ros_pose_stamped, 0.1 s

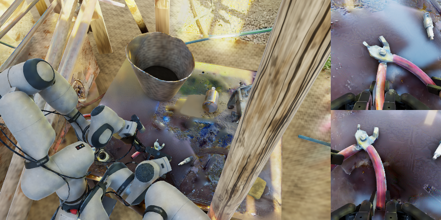R 277 -12 20, 48 11 -87, -3 -99 -15, 19. L 359 80 31, 15 -51 -85, -68 -67 28, 19. Camera -279 -280 1224, 60 23 -77, 35 -94 0
right_pose: {position: {x: 0.2767, y: -0.0120, z: 0.0204}, orientation: {x: -0.967, y: 0.034, z: -0.244, w: 0.066}}
right_gripper: {position: 0.0193}
left_pose: {position: {x: 0.3588, y: 0.0796, z: 0.0307}, orientation: {x: 0.900, y: -0.340, z: 0.165, w: 0.219}}
left_gripper: {position: 0.0189}

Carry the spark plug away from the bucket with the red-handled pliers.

right_pose: {position: {x: 0.2958, y: -0.0078, z: 0.0241}, orientation: {x: -0.960, y: 0.012, z: -0.275, w: 0.059}}
right_gripper: {position: 0.0000}
left_pose: {position: {x: 0.3716, y: 0.0995, z: 0.0247}, orientation: {x: 0.898, y: -0.346, z: 0.191, w: 0.195}}
left_gripper: {position: 0.0000}
